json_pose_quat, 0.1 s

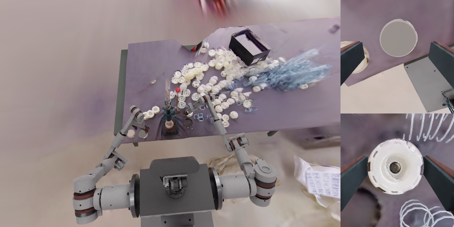R 637 -173 13, 28 16 -95, 50 -86 0, 65. L 481 207 66, -1 0 -100, -42 -91 0, 77. Camera -90 12 1296, 50 -2 -87, -8 -100 -2
{"right": {"position": [0.637, -0.173, 0.013], "rotation": [0.043, -0.953, -0.256, -0.157], "gripper": 0.065}, "left": {"position": [0.481, 0.207, 0.066], "rotation": [0.002, 0.976, -0.217, -0.002], "gripper": 0.077}}

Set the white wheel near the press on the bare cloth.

{"right": {"position": [0.637, -0.174, 0.029], "gripper": 0.024}, "left": {"position": [0.481, 0.206, 0.069], "rotation": [0.023, 0.976, -0.217, -0.009], "gripper": 0.078}}
